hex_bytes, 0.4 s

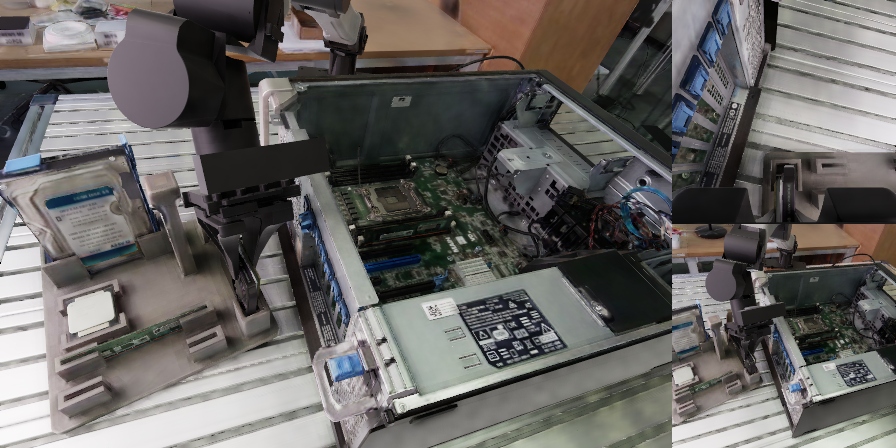R -65 329 238, 23 81 -54, -86 -9 -50, 13. Camera 397, 8 73 68, 99 -11 0

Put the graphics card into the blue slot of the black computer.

8467A77438038027FFFFF
